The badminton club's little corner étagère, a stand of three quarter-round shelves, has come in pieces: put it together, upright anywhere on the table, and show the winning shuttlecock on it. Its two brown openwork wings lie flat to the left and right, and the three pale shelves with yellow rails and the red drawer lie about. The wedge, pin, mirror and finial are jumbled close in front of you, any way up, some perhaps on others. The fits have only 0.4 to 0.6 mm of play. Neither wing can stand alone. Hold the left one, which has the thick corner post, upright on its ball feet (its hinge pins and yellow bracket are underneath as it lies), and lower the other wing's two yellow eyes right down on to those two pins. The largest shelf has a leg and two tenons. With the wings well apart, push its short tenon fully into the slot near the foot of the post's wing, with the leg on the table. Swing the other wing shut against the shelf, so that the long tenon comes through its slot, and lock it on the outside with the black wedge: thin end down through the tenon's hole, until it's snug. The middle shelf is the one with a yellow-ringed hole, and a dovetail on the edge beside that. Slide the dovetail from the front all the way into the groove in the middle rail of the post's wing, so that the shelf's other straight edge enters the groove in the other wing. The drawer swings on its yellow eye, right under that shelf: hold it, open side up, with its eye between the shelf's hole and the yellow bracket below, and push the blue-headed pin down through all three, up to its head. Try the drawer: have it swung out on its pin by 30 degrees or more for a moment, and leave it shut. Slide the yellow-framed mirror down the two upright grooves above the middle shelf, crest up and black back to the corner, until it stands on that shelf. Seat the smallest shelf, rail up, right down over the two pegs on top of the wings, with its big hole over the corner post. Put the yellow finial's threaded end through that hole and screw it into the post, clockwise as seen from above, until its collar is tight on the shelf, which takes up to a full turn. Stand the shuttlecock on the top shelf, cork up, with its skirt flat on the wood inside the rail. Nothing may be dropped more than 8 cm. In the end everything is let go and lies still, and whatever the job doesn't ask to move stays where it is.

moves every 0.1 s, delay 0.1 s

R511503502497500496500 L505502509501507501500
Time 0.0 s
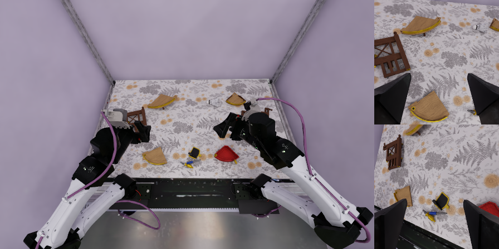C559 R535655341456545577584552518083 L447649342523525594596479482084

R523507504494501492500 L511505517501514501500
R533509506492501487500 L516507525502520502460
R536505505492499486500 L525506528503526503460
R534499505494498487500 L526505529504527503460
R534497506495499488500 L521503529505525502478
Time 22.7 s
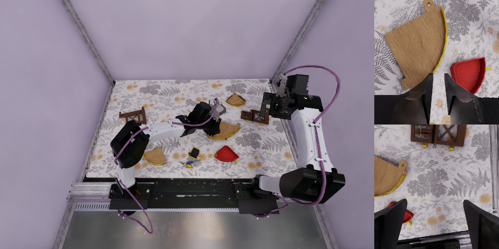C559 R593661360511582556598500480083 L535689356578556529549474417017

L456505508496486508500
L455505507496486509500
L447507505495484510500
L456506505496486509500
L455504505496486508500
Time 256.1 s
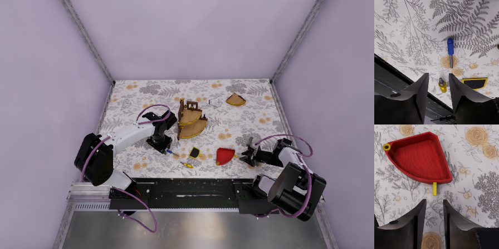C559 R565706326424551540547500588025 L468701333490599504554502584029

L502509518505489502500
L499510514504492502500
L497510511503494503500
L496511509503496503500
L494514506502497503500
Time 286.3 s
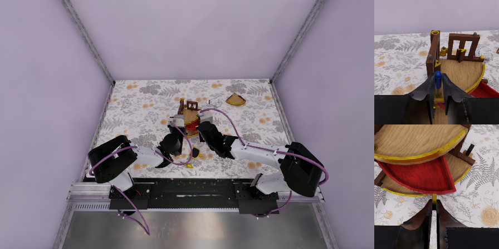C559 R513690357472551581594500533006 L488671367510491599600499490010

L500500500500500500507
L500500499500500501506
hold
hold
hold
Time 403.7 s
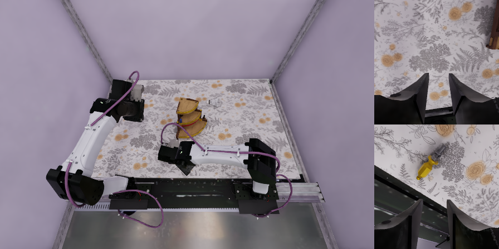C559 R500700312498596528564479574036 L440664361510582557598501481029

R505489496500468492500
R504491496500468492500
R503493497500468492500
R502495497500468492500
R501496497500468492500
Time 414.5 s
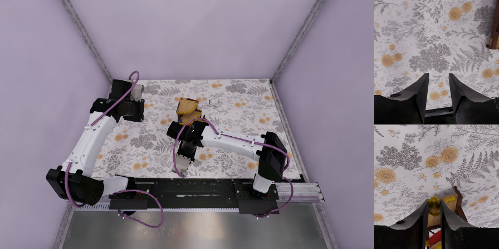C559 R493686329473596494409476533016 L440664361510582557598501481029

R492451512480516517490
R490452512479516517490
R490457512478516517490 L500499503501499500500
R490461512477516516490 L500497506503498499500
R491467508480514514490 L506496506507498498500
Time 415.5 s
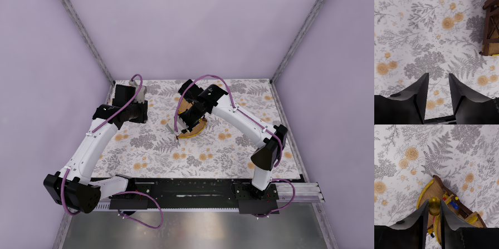C559 R489660343441579481437470572016 L446663361514573567598500480029

R488455519481515517490 L536492499527498493500
R488453519480516518490 L536490500529497492500
R488453516479515519490 L535486503530496491500
R488453516479515519490 L534485504531495490500
R490464508483510515490 L521484507524494491500
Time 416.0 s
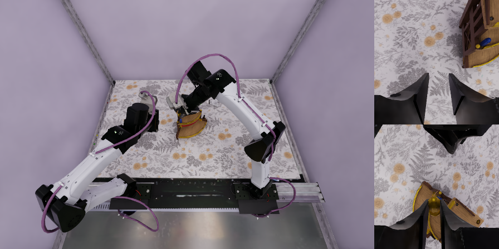C559 R486646354424564484460475588016 L462664357523550584596501474029

R489464512484509516490 L521482506524494490500
R488463517485508519490 L523480504525494489500
R490466531486507522490 L528483497527496488500
R494472541487506524490 L531484492527497487500
R495478536491503521490 L519481497523495488500
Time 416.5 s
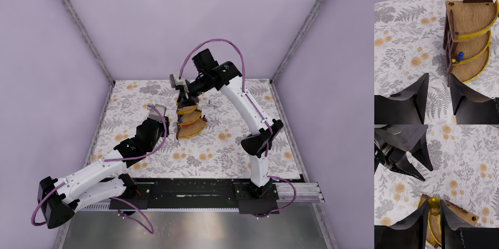C559 R486638363413548487478487597016 L475664355528525593596499472029

R496485536493501520490 L516483498521495490500
R496492534494499520490 L516489497519496492500
R498497534494498519490 L517498494516498495500
R501502539493498518490 L511504494510499499500
R504501542494499517490 L504503497505499500500
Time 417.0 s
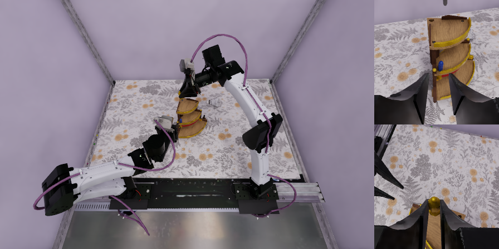C559 R487640377406532489486495599016 L483664352529505595596499471029

R501497529497498514490 L498499499503498500500
R501500522498497512490 L497502498
R499500518499497511490 L497504498
R499497513501497510490 L498506498
R496504510501497507490 L498506498
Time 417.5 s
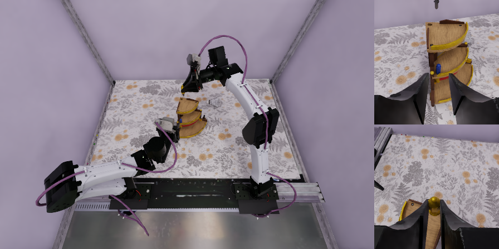C559 R489643387403521490489500599016 L483662353528502596596498472029

R496508508502497505490 L498506498
R494508505503496505490 L498506498
R495507503502496504490 L499504499
R495507502502496504490
R495505501502496504490
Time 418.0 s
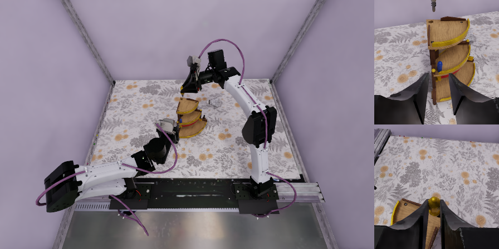C559 R488648390403520490490501599016 L483663352528503596596500472029

R495505500502496504490
R495505501502497503490
R495505501502497503490
R495505501501497503490
R496504501501497503490
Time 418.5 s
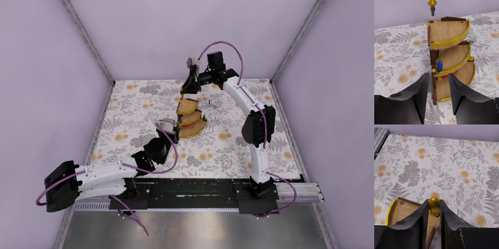C559 R488650391403520490490501599016 L483663352528503596596500472029

R497503501501497503490
R497500500502497503490
R497499499502497503490
R497498499502497503490
R498498499502497503490
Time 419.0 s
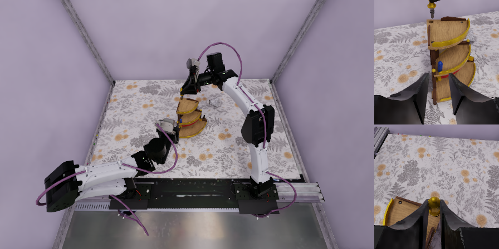C559 R487651391402520490490501599016 L483663352528503596596500472029

R498498499502497503490
R498499499501498502490
hold
hold
hold
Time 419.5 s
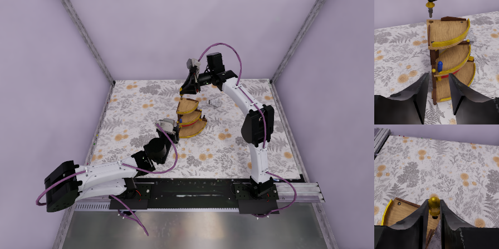C559 R487651391402517488487499599016 L483663352528503596596500472029

hold
R500503499
R500505500498500498490
R500506500
R500505501
R500502501
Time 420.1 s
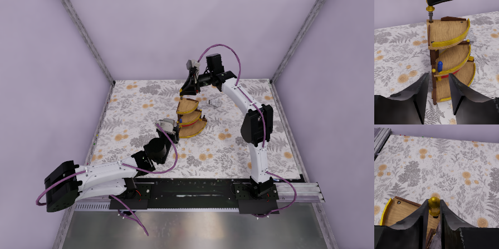C559 R487654391403518487487503599016 L483663352528503596596500472029

R500499500
R500500500
R500502500
R500503500
R500504500
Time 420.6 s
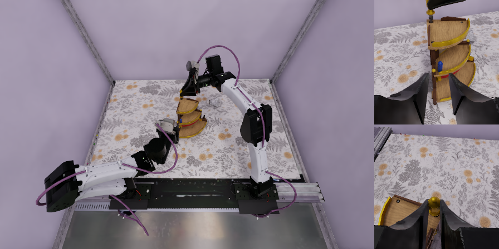C559 R487656391403518487487504599016 L483663352528503596596500472029

hold
hold
R500498499
R500497499
R500497499
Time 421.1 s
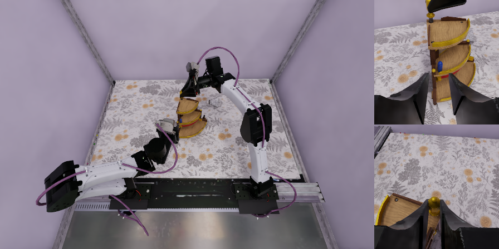C559 R487657391403518487487503599016 L483663352528503596596500472029

R500496499
R500496499
R500496499
R501496499
R500496499
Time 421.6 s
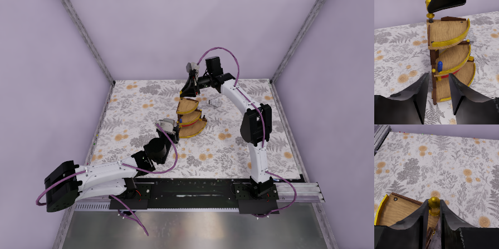C559 R487657391403518487487502599016 L483663352528503596596500472029

R500496498
R500496499
R500496499
R500496499
R500496499
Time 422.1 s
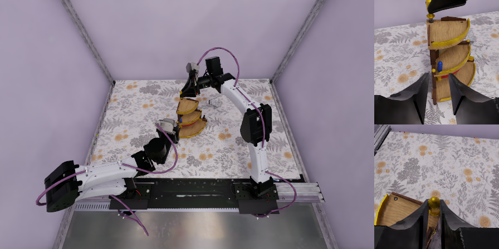C559 R487657391403519487487502599016 L483663352528503596596500472029

R500496499
R500495499
R500496499
R500496499
R500498499
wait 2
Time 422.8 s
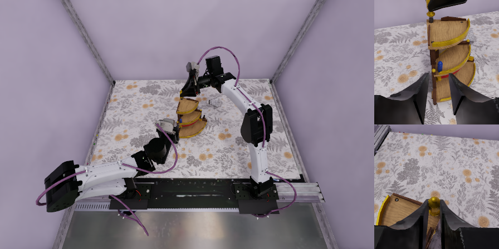C559 R487656391403519487487501599016 L483663352528503596596500472029

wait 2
R500502501
R501503502
R500504501
R500506501
R500507501
R500507502
R500506502
R500507501
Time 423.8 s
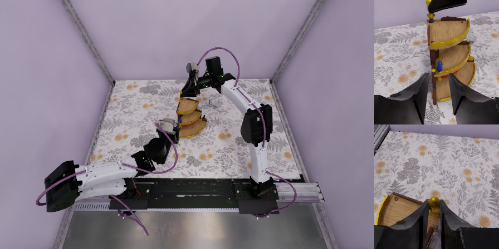C559 R487657391403519487487501599016 L483663352528503596596500472029

R500508501
R500509502
R500510502
R500512502
R500513502
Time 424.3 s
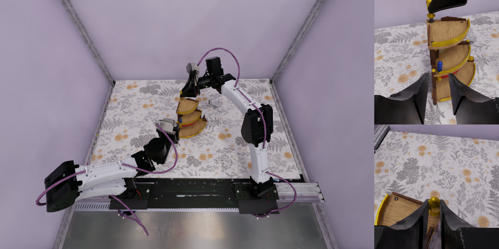C559 R487657391402518487487500599016 L483663352528503596596500472029

R500514502
R500516502
R500500500500500500490
hold
hold
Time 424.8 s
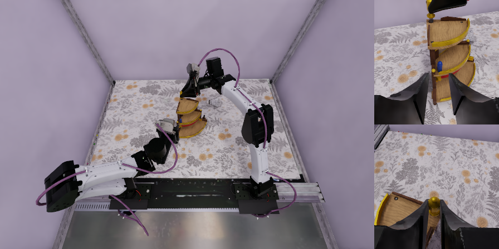C559 R487657391402518488487499599016 L483663352528503596596500472029

hold
R500499500
R500499501
R500498501
R500497501
R500497501
R499497501
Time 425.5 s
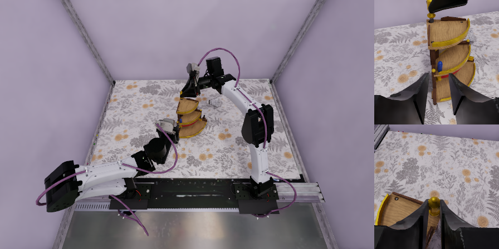C559 R487657391402519488488500599016 L483663352528503596596500472029

R499498501
R499498501
R499498501
R499498501
hold
hold
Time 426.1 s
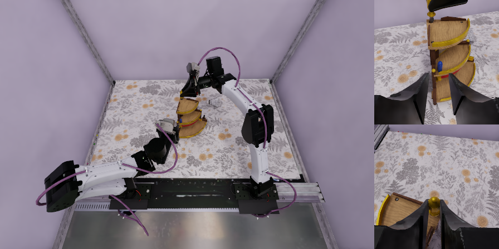C559 R487655391402519488488499599016 L483663352528503596596500472029

R499502501
R499503501
R499503500
R500504500
R500504500
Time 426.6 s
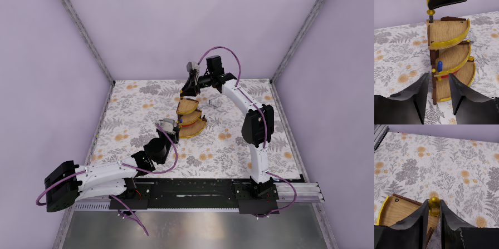C559 R487655391402518488488498599016 L483663352528503596596500472029

R500504500
R500504501
R500505501
R500505501
R500504502
R500504501
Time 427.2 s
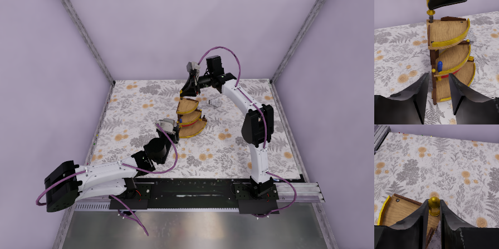C559 R487655391402518487487499599016 L483663352528503596596500472029

R500503501
hold
hold
hold
R500502501
R501503501
